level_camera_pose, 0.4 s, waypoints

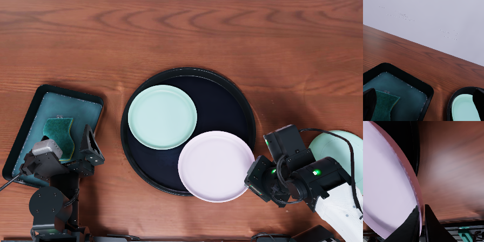R 173 798 127, -34 94 9, 76 33 -56, 6. L -238 714 214, -12 14 98, 95 -28 16, 98. Camera 890, 1 94 33, 100 -2 0
R543699282466594509576533444006 L441678303488514598595472516098

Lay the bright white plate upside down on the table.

R543695283464593511576536446000
